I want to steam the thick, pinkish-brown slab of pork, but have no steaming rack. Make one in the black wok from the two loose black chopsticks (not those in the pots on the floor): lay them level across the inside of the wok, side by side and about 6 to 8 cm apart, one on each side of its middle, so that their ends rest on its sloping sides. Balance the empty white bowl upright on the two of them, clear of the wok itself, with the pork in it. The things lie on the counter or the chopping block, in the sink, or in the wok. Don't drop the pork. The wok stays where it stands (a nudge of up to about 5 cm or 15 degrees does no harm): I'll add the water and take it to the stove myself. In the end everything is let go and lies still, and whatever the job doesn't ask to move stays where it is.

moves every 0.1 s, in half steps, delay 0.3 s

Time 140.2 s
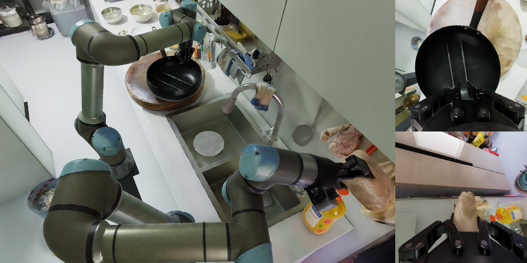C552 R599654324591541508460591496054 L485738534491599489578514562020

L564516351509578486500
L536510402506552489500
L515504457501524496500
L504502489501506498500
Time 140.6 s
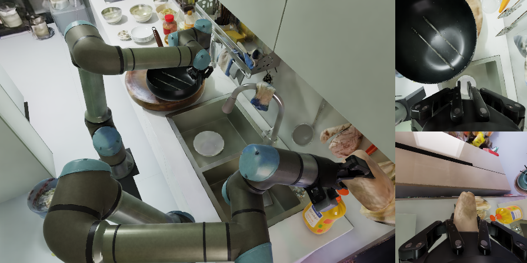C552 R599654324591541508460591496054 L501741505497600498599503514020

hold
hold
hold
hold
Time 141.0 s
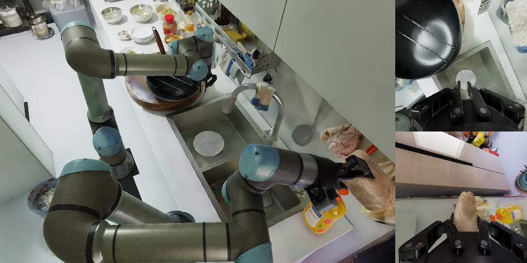C552 R599654324591541508460591496054 L504742497500600500600500497020

L503512499
L508542496500504500500
L515588493500508500500
L518632485499514502500
L512662477499516502500
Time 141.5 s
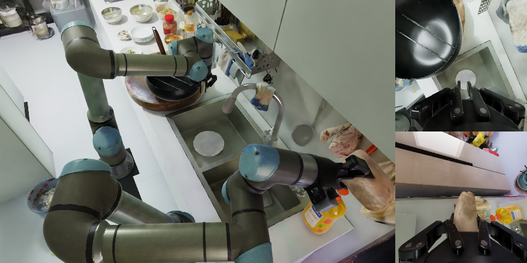C552 R599654324591541508460591496054 L505743496500600500600500497020

L500678468499518502500
L485684463500518500500
L470680458500518500500
L457664453500518500500
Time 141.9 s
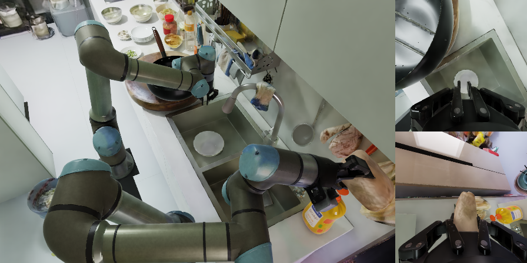C552 R599654324591541508460591496054 L507767494500600500599500489020

L449642453500516500500
L449612459500514500500
L454584469499512502500
L469550481499508502500
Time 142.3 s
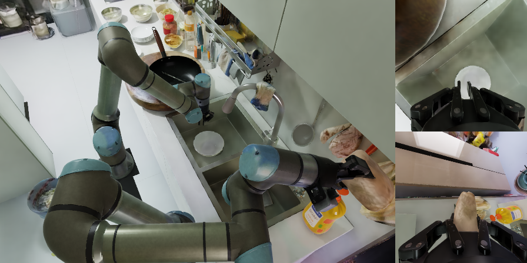C552 R599654324591541508460591496054 L501801485500600500597500476020

L486522491
L497506497
hold
hold
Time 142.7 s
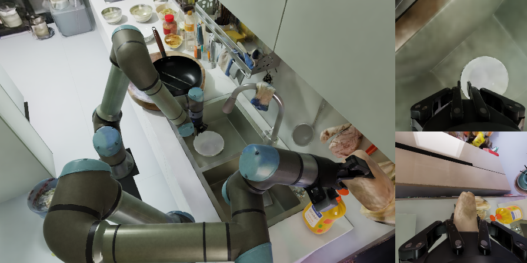C552 R599654324591541508460591496054 L494812481500600500596500471020

hold
L500514500500500500512
L500524500500500500512
L501534498500500500511
L499534497
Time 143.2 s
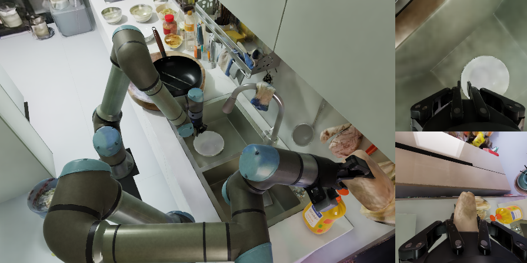C552 R599654324591541508460591496054 L494812480500600500596500471020

L499530497
L498530499
L500530500
L500534500
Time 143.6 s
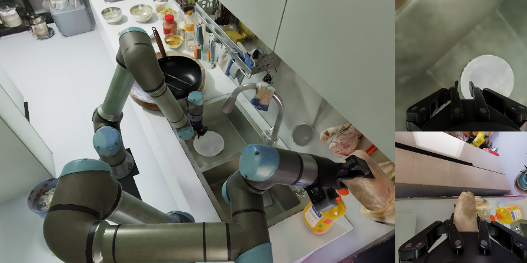C552 R599654324591541508460591496054 L495818480500600500596500471032

L500532500
L500530500
L501522498
L503516499
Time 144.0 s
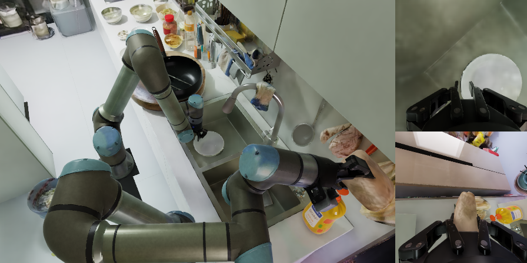C552 R599654324591541508460591496054 L494824480500600500596500471032

L502510501
L502508501
L500502500
hold
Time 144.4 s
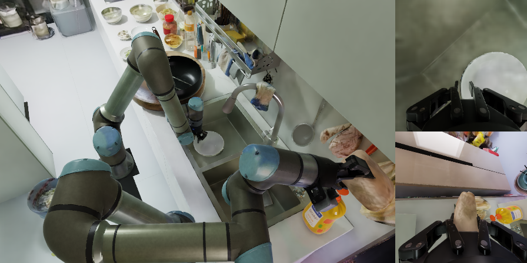C552 R599654324591541508460591496054 L494827480500600500596500471032

L500500500500500500469
L500500500500500500469
L500500500500500500470
L500500500500500500485
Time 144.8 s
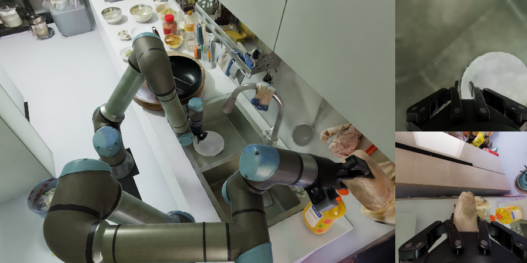C552 R599654324591541508460591496054 L494828480500600500596500471031

L500500500500500500485
L500500500500500500485
hold
hold
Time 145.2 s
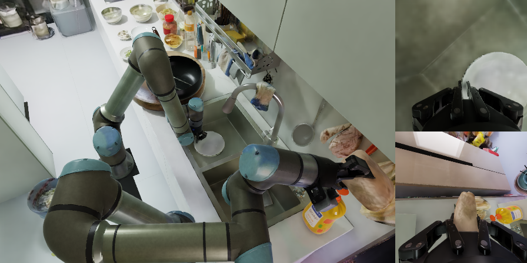C552 R599654324591541508460591496054 L495828480500600500596500471015

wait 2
L500492500
L500484500
L500474500
L500470500
L500478500500500500487
L498478499500500500488
L498476499500500500490
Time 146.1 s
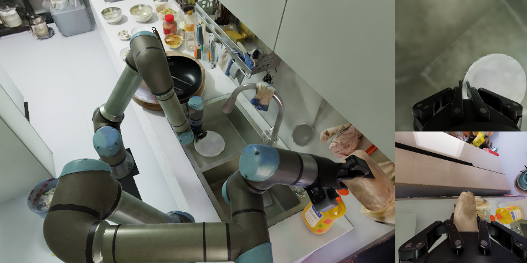C552 R599654324591541508460591496054 L495824480500600500596500471012

L498474499500500500490
L500474500500500500491
L500474500500500500492
L500468500500500500492
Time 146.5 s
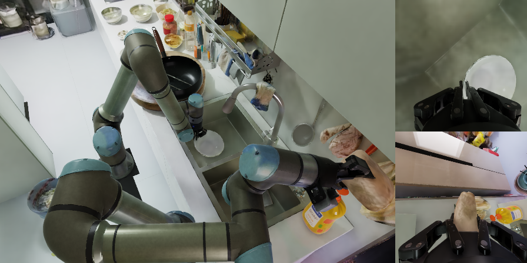C552 R599654324591541508460591496054 L495820480500600500596500471009

L500468500500500500493
L500466500500500500494
L500466500500500500495
L502464501500500500495
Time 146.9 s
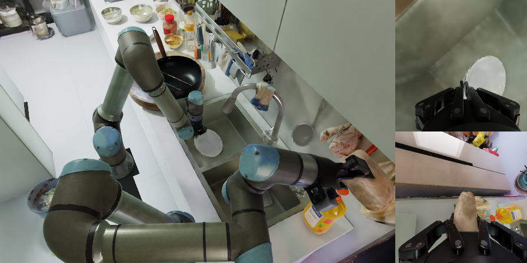C552 R599654324591541508460591496054 L495815480500600500596500471005

L502468501
L502482501
L502494501
hold
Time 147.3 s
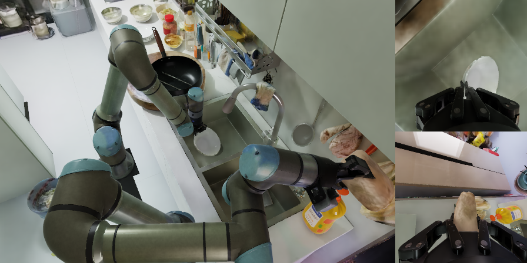C552 R599654324591541508460591496054 L494809480499600500596500471005

hold
L503492503
L507470505
L510436508499500497496
L511400512
L508370513498500495496
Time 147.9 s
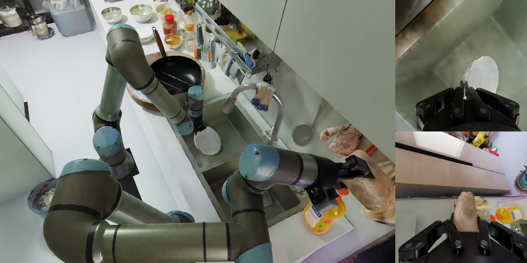C552 R599654324591541508460591496054 L495807480499600500596500471005

L499346510499500496496
L485328506498500493496
L468318502500500494496
L453314496498500493496
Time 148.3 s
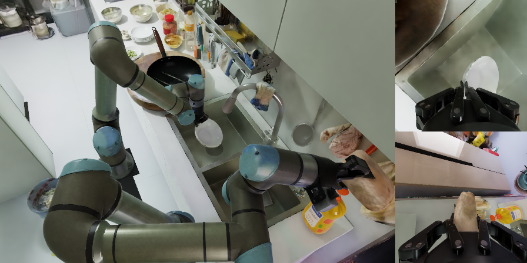C552 R599654324591541508460591496054 L496789482501600499596499471005

L438320489
L427334483498500495496
L424356480499500496496
L427382479500500494496
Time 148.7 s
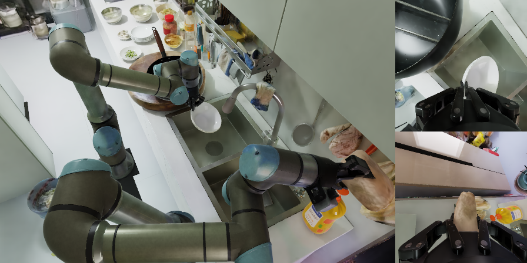C552 R599654324591541508460591496054 L490756481505600498596495471005

L441410482
L460446488
L483476494
L494494498
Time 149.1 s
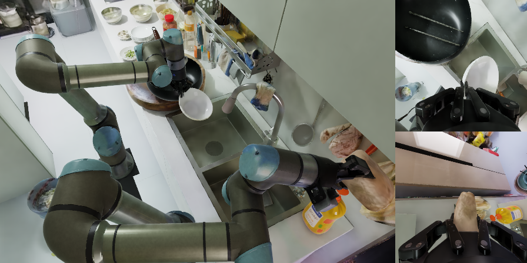C552 R599654324591541508460591496054 L477731478508600498595492471005

hold
hold
hold
hold
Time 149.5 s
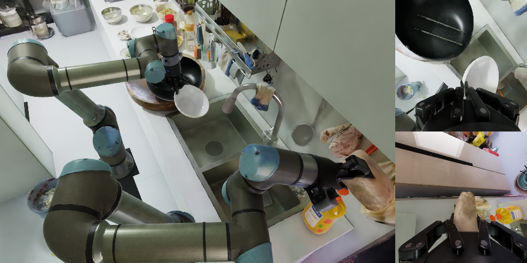C552 R599654324591541508460591496054 L473726477508600498595492471005

L501498504
L502494520496502499496
L503490541492504497496
L501486564489508496496
L500482585487510494496
L494482604488510492496
L487484623487510489496
L474488637488512485496
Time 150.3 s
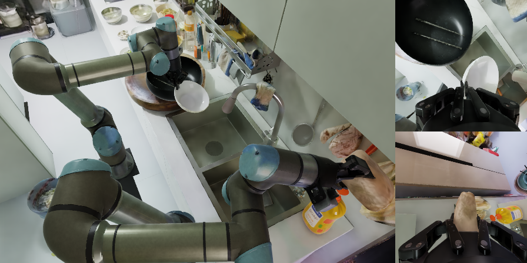C552 R599654324591541508460591496054 L474723487510599491594487468005

L461492649488512481496
L448496651491512478496
L438500650493510477496
L428504642497508478496
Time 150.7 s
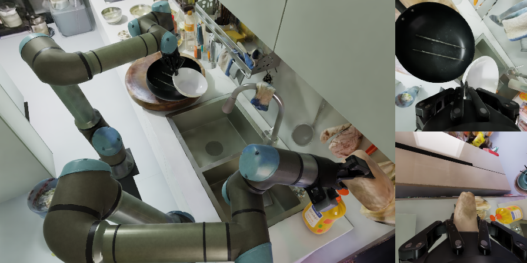C552 R599654324591541508460591496054 L470721511518597483590476462005

L424508628501506479496
L427508606502504482496
L440508581503504486496
L461506550501502492496
